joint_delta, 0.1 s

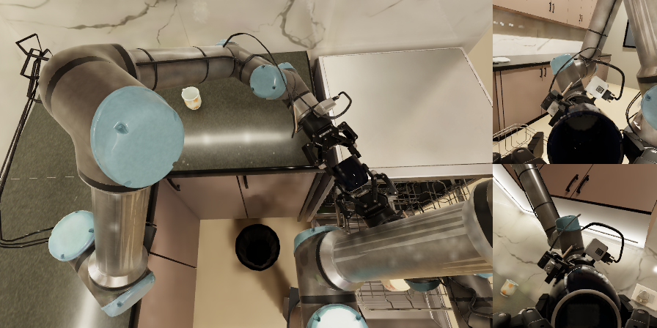R joints 11 -64 139 -43 -34 -57, 369 -275 1030, 60 74 29, 58 -66 48, 74. L joints -122 -123 -88 -103 23 -48, 380 -262 1037, -60 -75 -28, -79 60 9, 88. Camera 33 -155 1662, 40 21 -89, 33 -94 -7

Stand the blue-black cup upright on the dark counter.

R500500500500500500459 L496501496510498491501
